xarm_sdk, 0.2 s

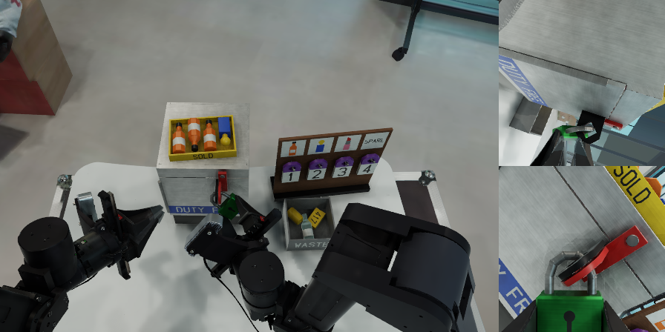R 326 3 147, 95 27 -14, 28 -63 73, 42. L 312 130 166, 68 -68 -26, 34 -2 94, 6. Camera -28 -5 780, 57 -3 -82, -4 -100 1
right.set_servo_cartesian([325.6, 3.3, 146.7, 100.5, -42.2, 98.6])
right.set_gripper_position(406)
left.set_servo_cartesian([312.2, 129.6, 165.7, 105.6, 12.7, 48.6])
left.set_gripper_position(60)

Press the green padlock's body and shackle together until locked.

right.set_servo_cartesian([322.5, 6.9, 143.0, 99.6, -54.2, 93.9])
right.set_gripper_position(0)
left.set_gripper_position(67)
